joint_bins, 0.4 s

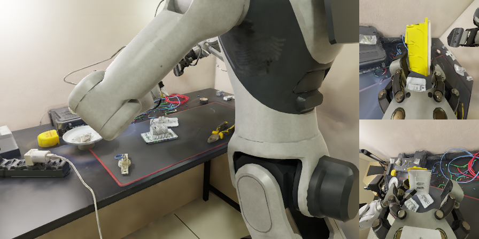R joints -61 -78 57 -116 -51 36 58, 481 17 215, 70 53 -48, 27 -82 -50, 117. L joints 71 -42 -46 -111 20 6 0, 457 95 141, 76 -61 -22, -47 -75 46, 55. Camera -419 628 420, 74 -56 -38, -61 -80 0

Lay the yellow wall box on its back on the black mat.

128 127 128 130 128 127 127 244 130 127 127 128 129 128 131 61
